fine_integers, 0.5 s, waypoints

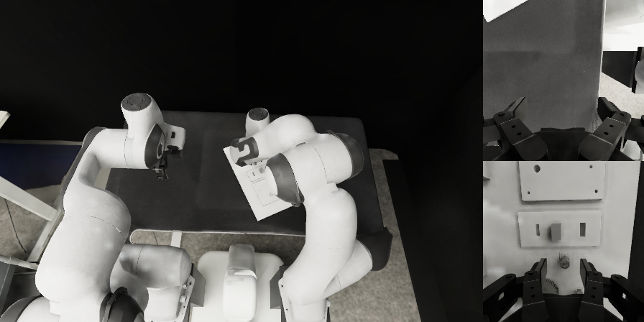R 503 -69 55, 0 -2 -100, -41 91 -2, 42. L 329 243 318, 1 0 -100, -100 0 -1, 85. Camera -122 -15 1177, 48 1 -88, 3 -100 1
50290,-6870,5527,6527,-30630,347,4184,32896,24268,31799,-22127,22197,-161,8494

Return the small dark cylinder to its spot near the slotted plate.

50327,-6714,4435,6871,-30652,-25,4196,32894,24266,31795,-22127,22196,-160,8499
